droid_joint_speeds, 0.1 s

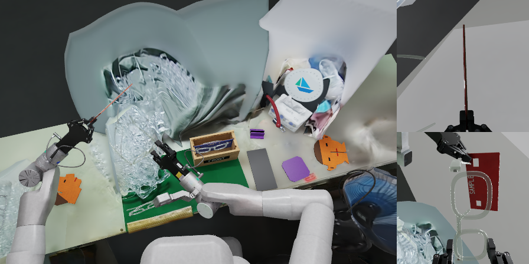R joints 56 29 -96 -105 3 21 -43, 444 111 265, 71 67 20, 21 -47 86, 46. L joints -21 56 14 -76 130 39 50, 517 300 358, 54 -78 31, 55 61 57, 3. Camera 73 -12 1133, 44 -2 -90, -6 -100 -1

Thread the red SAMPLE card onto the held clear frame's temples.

[0.00, 0.00, 0.00, 0.00, 0.00, 0.00, 0.00, 0.99, 0.15, 0.02, -0.05, -0.13, 0.01, 0.06, -0.10, 1.00]
